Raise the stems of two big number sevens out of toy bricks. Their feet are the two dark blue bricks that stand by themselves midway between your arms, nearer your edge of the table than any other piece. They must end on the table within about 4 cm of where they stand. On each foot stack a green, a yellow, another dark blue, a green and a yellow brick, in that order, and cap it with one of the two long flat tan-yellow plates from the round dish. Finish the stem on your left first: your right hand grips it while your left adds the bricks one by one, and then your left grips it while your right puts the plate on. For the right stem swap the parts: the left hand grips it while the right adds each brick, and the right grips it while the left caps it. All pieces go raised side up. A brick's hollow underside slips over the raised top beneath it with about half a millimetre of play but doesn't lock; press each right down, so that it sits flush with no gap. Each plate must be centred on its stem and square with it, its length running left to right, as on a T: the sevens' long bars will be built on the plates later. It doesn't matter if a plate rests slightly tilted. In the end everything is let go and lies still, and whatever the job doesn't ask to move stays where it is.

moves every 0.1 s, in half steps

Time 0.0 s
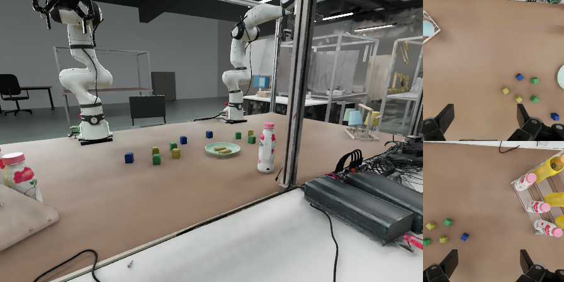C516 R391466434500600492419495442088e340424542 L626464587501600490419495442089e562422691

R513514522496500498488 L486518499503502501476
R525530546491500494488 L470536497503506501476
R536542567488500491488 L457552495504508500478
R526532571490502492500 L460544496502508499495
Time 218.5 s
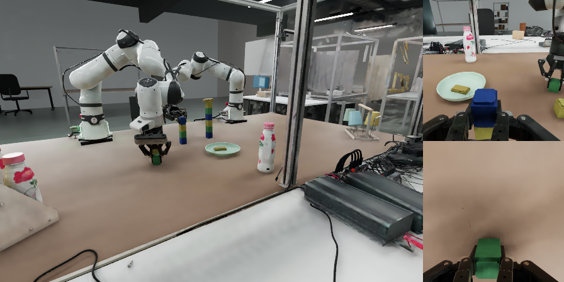C516 R439589479496598520401499486032e400465561 L461558551552529420416502446032e471479698

R498410504503496501490 L500508500
R496414509504494500490 L500508500
R498408532505490501490 L500508500
R499410552507486500490 L500508500
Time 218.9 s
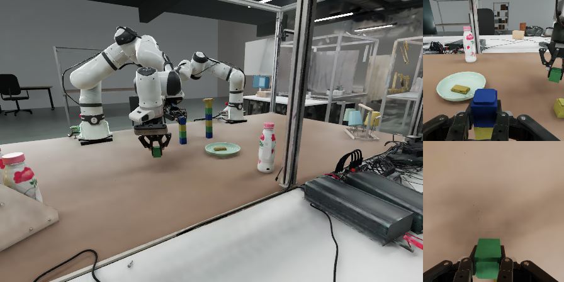C516 R441578478498598520401501484032e398461563 L461558551552529420416502446032e471479698

R498408567508484502490 L500508500
R493430558507488503490 L500508500
R490438569507488503490 L500508500
R488446580507490503490 L500508500
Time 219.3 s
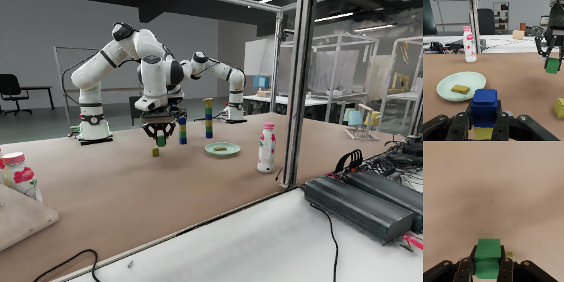C516 R444568485497598522403502477032e394455567 L461558551552529420416502446032e471479698

R489444593507488503490 L500508500
R486454581505492504490 L500506500
R488450584507492503490 L500506500
R486448585507492503490 L500506500
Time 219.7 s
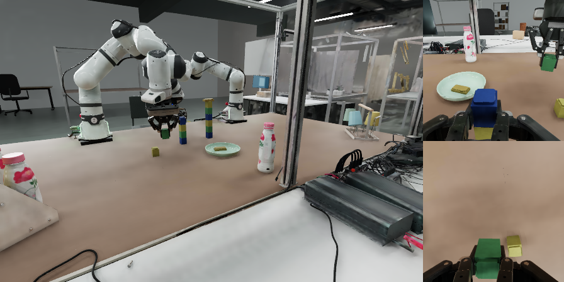C516 R447563495497597522404504471032e391450573 L461558551552529420416502446032e471479698

R488444592508492505490e451450543 L500506500
R485452577508496505490e456456536 L500506500
R488452580506494506490 L500506500
R486452581506494506490 L500506500
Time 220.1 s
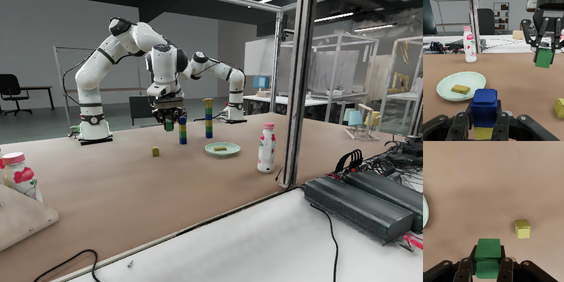C516 R450556505496597524406505466032e387446579 L461558551552529420416502446032e471479698

R487448590506492506490 L500506500
R485454577506496506490 L500506500
R485454579507496503490 L500506500
R486454581508494505490 L500506500
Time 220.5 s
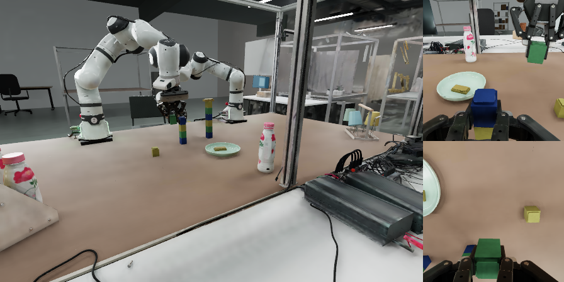C516 R452550516496597524408506461032e382443584 L461558551552529420416502446032e471479698

R487452590508494505490 L500506500
R484460575508496505490 L500506500
R485464579506494506490 L500506500
R485470584506494506490 L500506500
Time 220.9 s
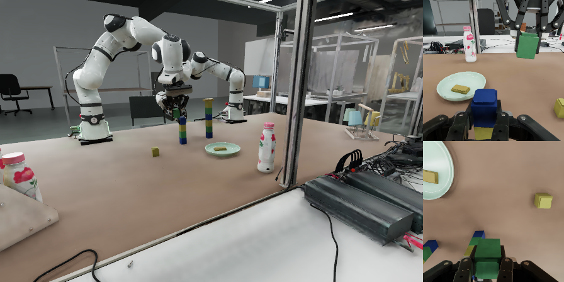C516 R455545527496597526410508457032e377439587 L461558551552529420416502446032e471479698

R488470592508492505490 L500506500
R484476575506494506490 L500506500
R484484578506494506490 L500506500
R483492576506494506490 L500506500
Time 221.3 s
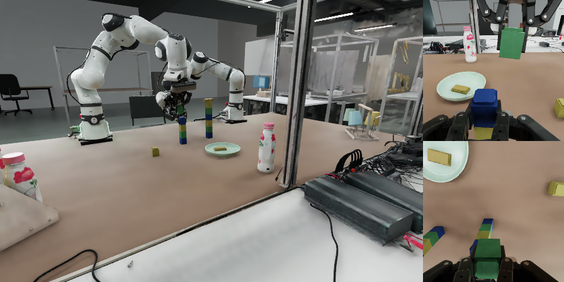C516 R458542538495596527413509452032e373438590 L461558551552529420416502446032e471479698

R484496575506494506490 L500506500
R485498568506494506490 L500506500
R484498554504496507490 L500506500
R483508541504500507490 L500506500
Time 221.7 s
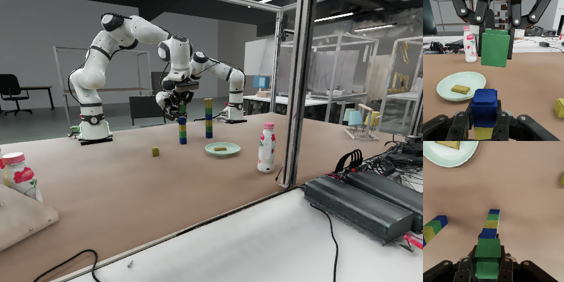C516 R459542547494596528415509448032e371437592 L461558551552529420416502446032e471479698

R482514532504500507490 L500506500
R482518525505502504490 L500506500
R483520522505502504490 L500506500
R485520518 L500506500
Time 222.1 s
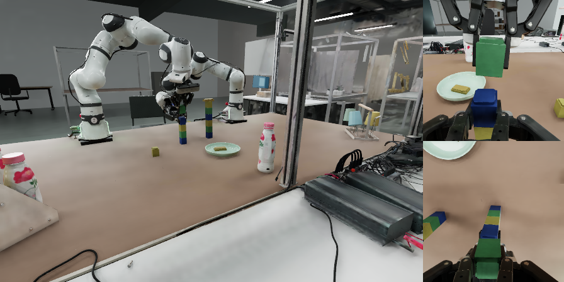C516 R458544550492596528416509447032e371437593 L461558551552529420416502446032e471479698

R490520518 L500506500
R493520516 L500506500
R495518515 L500506500
R493514511 L500506500
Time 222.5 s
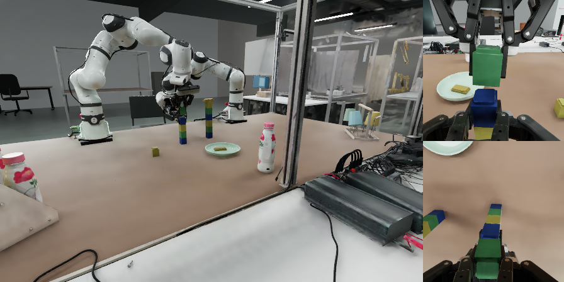C516 R458546552491595529416509446032e371438593 L461558551552529420416502446032e471479698

R492510507 L500506500
R493508504 L500506500
R493506504 L500506500
R493506504 L500506500
R493506504 L500506500
R493506504 L500506500
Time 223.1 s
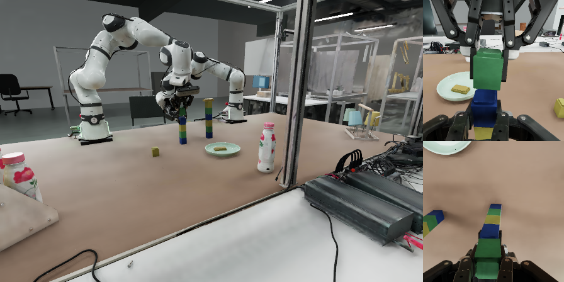C516 R458547552491595529416508447032e371438593 L461558551552529420416502446032e471479698

R496502505 L500506500
R499498505 L500506500
R499496505 L500506500
R500494504 L500506500
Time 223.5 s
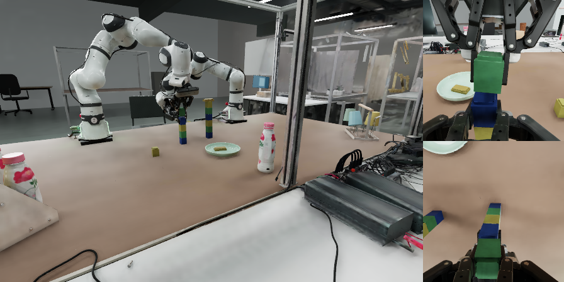C516 R457548552492595530415509448032e371437593 L461558551552529420416502446032e471479698

L500506500
L500506500
L500506500
R498502497 L500506500
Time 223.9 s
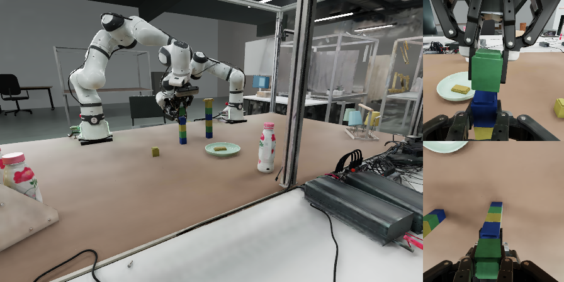C516 R457547553492595531415510449032e371437592 L461558551552529420416502446032e471479698

R498504497 L500506500
R498502497 L500506500
R498502497 L500506500
R498502497 L500506500
R498502497 L500506500
R498506497 L500506500
R498512497 L500506500
R499518498498496501490 L500506500
R499522498 L500506500
R499516498 L500506500
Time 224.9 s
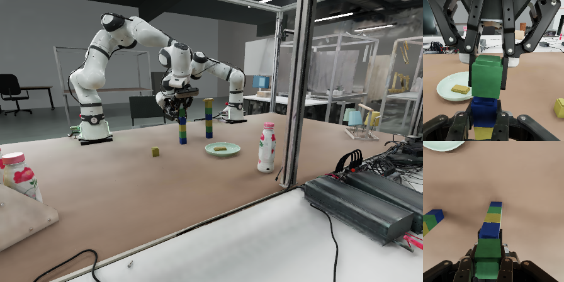C516 R457549554492595531415509448032e371437592 L461558551552529420416502446032e471479698

R500512496 L500506500
R500508493 L500506500
R500506493 L500506500
R500506493 L500506500
R500506493 L500506500
R501506495 L500506500
R501506495 L500506500
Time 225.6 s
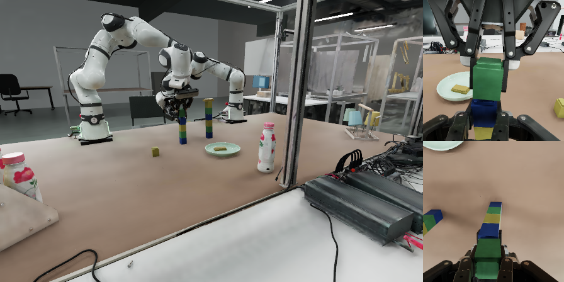C516 R457549553491595530415509448032e371437592 L461558551552529420416502446032e471479698

R501506495 L500506500
R502504496 L500506500
R503502498 L500506500
R504500500 L500506500
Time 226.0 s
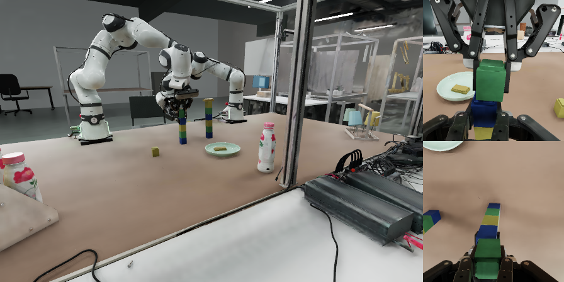C516 R457550553491595530416508447032e372438592 L461558551552529420416502446032e471479698

R505498501 L500506500
R505498501 L500506500
R504498502 L500506500
L500506500
L500506500
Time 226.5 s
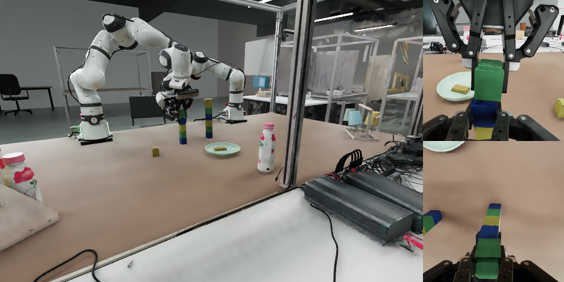C516 R457550553491595530416509447032e372438593 L461558551552529420416502446032e471479698

L500506500
L500506500
L500506500
R494504506502500503490 L500506500
R489508509505500504490 L500506500
R485508514 L500506500
R483508518 L500506500
R483508518 L500506500
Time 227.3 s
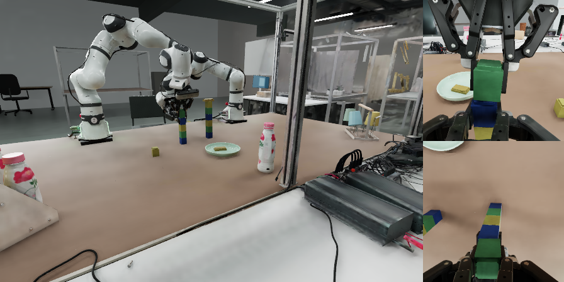C516 R457550553491595530415509447032e372438593 L461558551552529420416502446032e471479698

R482506520 L500506500
R487506522 L500506500
R493506523 L500506500
R500506523 L500506500
R506506522 L500506500
R506506517 L500506500
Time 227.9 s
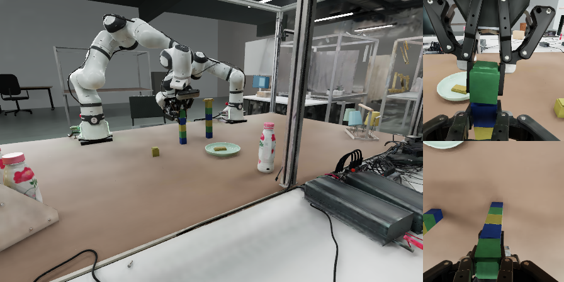C516 R458550554491595530416509447032e372438593 L461558551552529420416502446032e471479698

R508504516 L500506500
R512504516 L500506500
R509504518 L500506500
R507504519 L500506500
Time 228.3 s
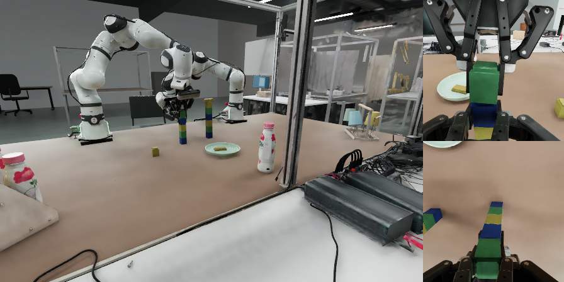C516 R458551554490595531416508447032e373439593 L461558551552529420416502446032e471479698

R504508519 L499506498
R501510518 L499506498
R501510518 L499506498
R501510518 L499506498
R501510518 L499506498
R500510516 L499506498
R500510516 L499506498
R500510516 L499506498
R500510516 L499506498
R500510516 L499506498
R500510516 L499506498
R500510516 L499506498
R500510516 L499506498
R500510516 L499506498
R500510516 L499506498
R503514512 L499506498
R503520510502502499490 L499506498
R502520511497502499490 L499506498
R502520511493502500490 L499506498
R502520511489502502490 L499506498
R501520509483502503490 L499506498
R500518507479502503490 L497506499
R498518504477502505490 L497506499
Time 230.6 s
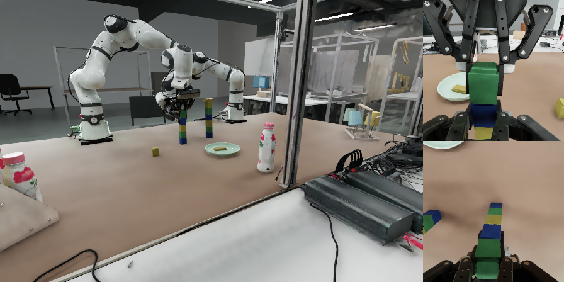C516 R458551554489596527416506446032e373439595 L461558551552529420416502446032e471479698

R498514501481502504490 L497506499
R497512499485502502490 L497506499
R497510499489502502540 L497506499
R497510499489502502540 L497506499
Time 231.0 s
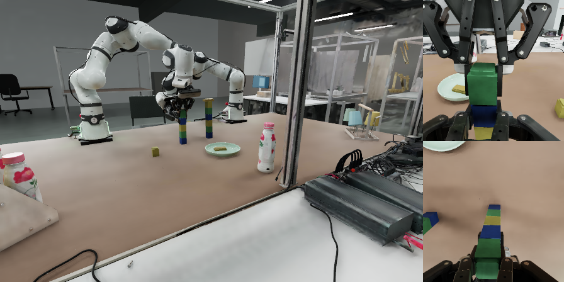C516 R458551554488596524416503446036e373440597 L461558551552529420416502446032e471479698

R497508499491502501540 L497506499
R496506498492504502532 L497506499
R498482489492504502519 L497506499
R500458481494504501507 L497506499
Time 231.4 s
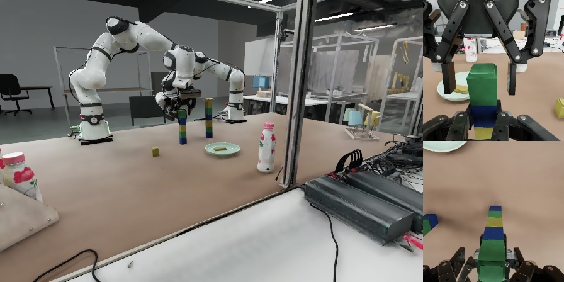C516 R459552555488597521416502446072e373441598 L461558551552529420416502446032e471479698

R504430472 L499506498
R508406467 L499506498
R504410476 L499506498
R486424462 L499506498500502500540
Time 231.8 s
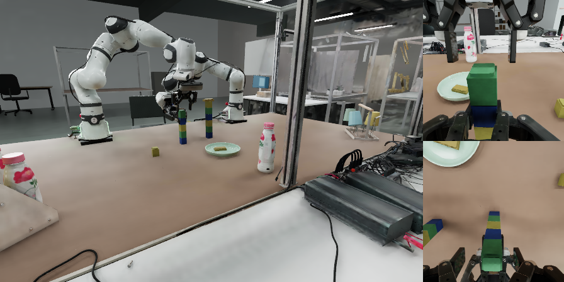C516 R461543550490598517415501447072e372440597 L461558551552529420416502446032e471480698

R467442445505502504500 L499506498500502500540
R458458446507504503500 L499506498500502500540
R447478439507504503500 L501498497498502501534
R438494437508502502500 L499482494496500500520
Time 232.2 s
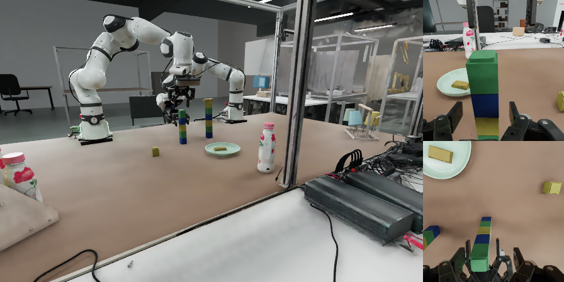C516 R458539541489598516414499450072e372439595 L461562552552531420416503446073e471480697

R431508432508500502500 L499476494496500500507
R430522430508500502492 L497476495
R432530429507500500492 L496482498
R436534433506498499492 L497490502
